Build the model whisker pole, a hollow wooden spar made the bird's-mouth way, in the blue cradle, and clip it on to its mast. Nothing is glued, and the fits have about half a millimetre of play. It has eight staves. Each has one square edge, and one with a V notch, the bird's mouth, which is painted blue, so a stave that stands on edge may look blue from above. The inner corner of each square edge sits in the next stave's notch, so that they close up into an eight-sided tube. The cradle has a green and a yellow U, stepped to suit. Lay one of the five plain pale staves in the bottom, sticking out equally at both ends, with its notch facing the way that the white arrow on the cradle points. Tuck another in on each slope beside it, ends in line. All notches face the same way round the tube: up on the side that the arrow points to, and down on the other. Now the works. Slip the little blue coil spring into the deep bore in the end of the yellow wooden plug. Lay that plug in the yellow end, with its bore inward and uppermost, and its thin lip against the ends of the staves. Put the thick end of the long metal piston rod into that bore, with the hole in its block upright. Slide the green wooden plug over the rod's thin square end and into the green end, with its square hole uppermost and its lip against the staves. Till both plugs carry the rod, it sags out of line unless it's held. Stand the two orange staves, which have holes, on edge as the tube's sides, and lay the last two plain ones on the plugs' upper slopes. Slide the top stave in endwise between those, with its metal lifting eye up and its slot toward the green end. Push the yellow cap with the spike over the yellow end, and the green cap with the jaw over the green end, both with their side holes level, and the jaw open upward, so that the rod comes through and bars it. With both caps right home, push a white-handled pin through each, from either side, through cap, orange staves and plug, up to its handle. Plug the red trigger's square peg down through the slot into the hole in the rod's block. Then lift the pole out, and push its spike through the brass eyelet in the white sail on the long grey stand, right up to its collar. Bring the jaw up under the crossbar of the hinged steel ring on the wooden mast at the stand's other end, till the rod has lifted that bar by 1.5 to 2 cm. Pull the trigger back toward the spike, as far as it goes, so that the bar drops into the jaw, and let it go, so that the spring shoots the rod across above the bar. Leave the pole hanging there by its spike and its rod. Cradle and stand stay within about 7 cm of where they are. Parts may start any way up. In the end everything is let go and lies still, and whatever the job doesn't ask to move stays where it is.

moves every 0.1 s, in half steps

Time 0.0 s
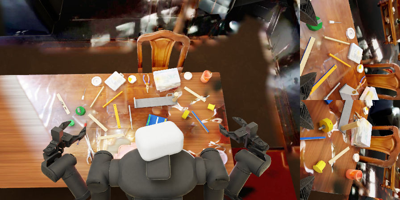C570 R607774317464558573590501544093e580754207 L386772310524559577595504468092e426756202

R493506514496498495460
R486512528491496491460
R468524556485490482460
R459536578479488477466e601480553
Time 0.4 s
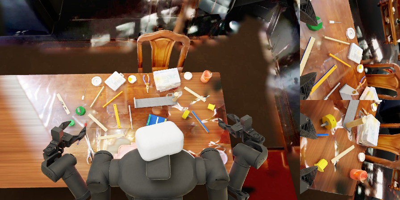C570 R605779325468567567589497546053e589753212 L386772310524559577595504468092e426756202

R443544596474482472482e626472594
R439552602471478469490
R437554603469478470500
R442556601470478472500
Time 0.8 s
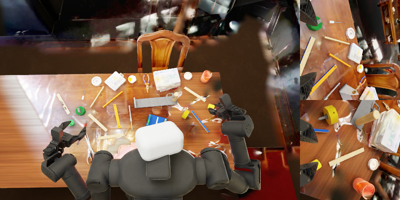C570 R595788342476584549583492556039e610747234 L386772310524559577595504468092e426756202

R448556598472478473500
R453558596471480476500
R455558595472482477500
R457560594472482477500
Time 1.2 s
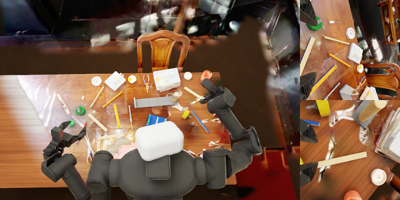C570 R585803362487596525571492570039e611738274 L386772310524559577595504468092e426756202

R458562591471482480500
R460560591471482480500
R471550577477486482500
R476540564483488486500
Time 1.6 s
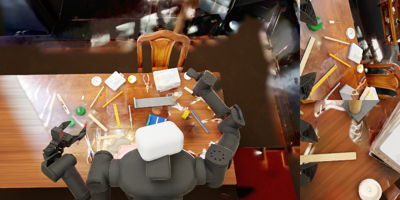C570 R576815378496600505561498579039e594733300 L386772310524559577595504468092e426756202

R489528543487492491500
R494516525490496493500
R501506513
R500500504
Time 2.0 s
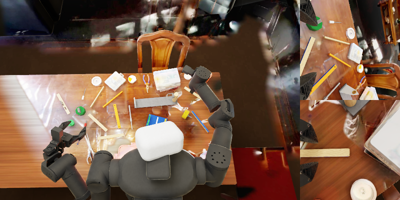C570 R575818383500600500559500581039e583730307 L386772310524559577595504468092e426756202

hold
hold
hold
R501512502
R501526502
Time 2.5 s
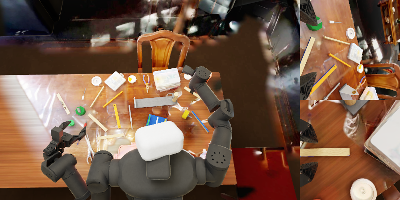C570 R575820383500600500559500581039e582730307 L386772310524559577595504468092e426756202

R501538497
R500540496
R498534496
R498528496
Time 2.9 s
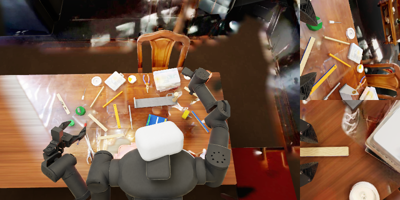C570 R575826383500600500559500581039e578732308 L386772310524559577595504468092e426756202

R499520498
R499516498
R497508499
R497504499
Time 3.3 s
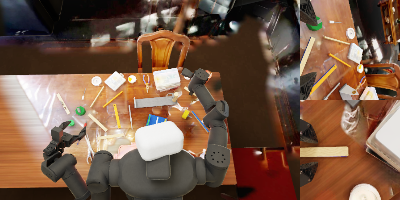C570 R576829383500600500559500581039e576733308 L386772310524559577595504468092e426756202

hold
hold
R497502499501500502461
R497502499501500502461
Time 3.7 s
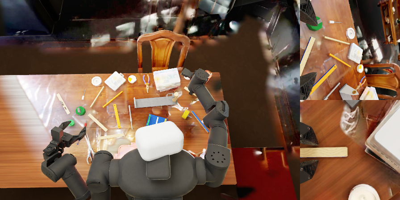C570 R575829383500600500559500581025e577733308 L386772310524559577595504468092e426756202

R502500499500500500470
R504500498500502500481
R502500499500502500481
R502500499500500500481
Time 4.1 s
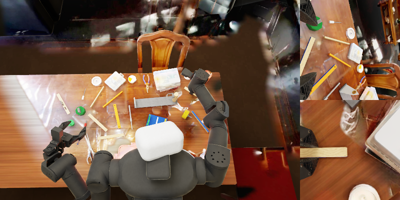C570 R575829383500600500559500581020e577733308 L386772310524559577595504468092e426756202

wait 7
R500496500
R500490500
R502470499
R503454501
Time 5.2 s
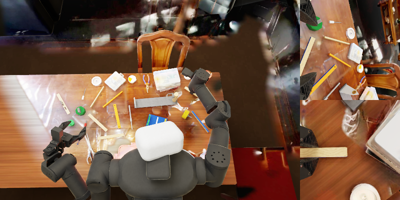C570 R575826382499600499559501581020e579733307 L386772310524559577595504468092e426756202

R500440504
R498430505
R499426507
R501426506
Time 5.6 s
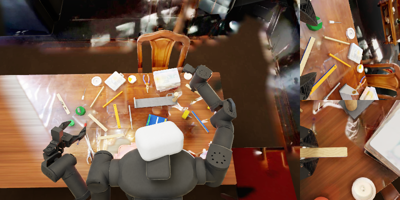C570 R575812382499600499559501581020e585729307 L386772310524559577595504468092e426756202

R494428520507492497490
R487430534511484495490
R466432560520468491490
R453434581527456488490
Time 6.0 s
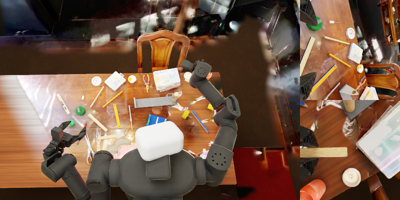C570 R572800389503600507549492587020e588724308 L386772310524559577595504468092e426756202

R430436589532448488490
R418436590534444487490
R403436581532442488490
R398438570530442489490
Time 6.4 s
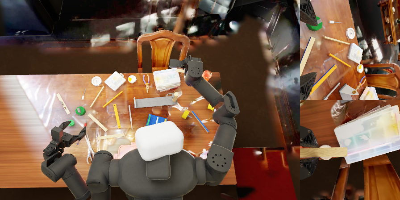C570 R554786409503594534504466594020e586721311 L386772310524559577595504468092e426756202

R390438557530442489490
R385440546529442487490
R375444530527440488490
R374446518526440488490
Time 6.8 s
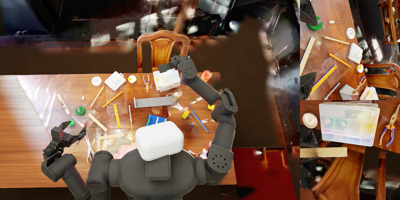C570 R530775417492585551462450578020e583719313 L386772310524559577595504468092e426756202

R372454499524440489490
R369458487524440489490
R371468468521438488490
R375474456520438486490
